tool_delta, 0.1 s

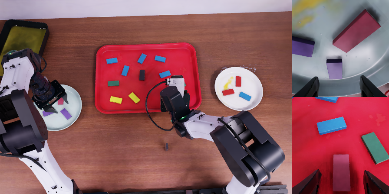R 99 874 363, -5 65 76, 100 0 6, 45. L -311 858 299, 24 95 -20, 73 -4 68, 46. Camera 902, 0 93 36, 100 0 0

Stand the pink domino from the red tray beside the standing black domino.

R486501507501495498500 L500500500
